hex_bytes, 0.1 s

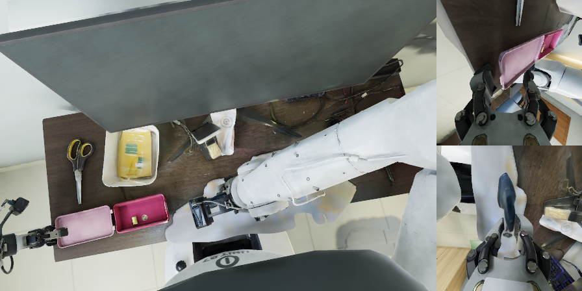R 22 784 12, -27 96 -6, -32 -3 95, 21. L -470 868 -95, 69 70 17, 68 -71 17, 60. Camera 902, 0 98 19, 100 0 0

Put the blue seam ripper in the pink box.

800800800800800800DBD800800800800800800812
